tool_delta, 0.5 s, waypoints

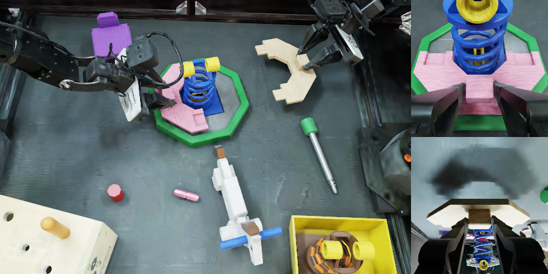R 253 627 503, -62 77 -18, 26 -2 -97, 30. L -51 639 407, 77 60 21, 26 0 -96, 30. Camera 699, 4 90 44, 100 -5 0

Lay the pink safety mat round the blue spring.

R500500500500500500470 L489499504501498500470
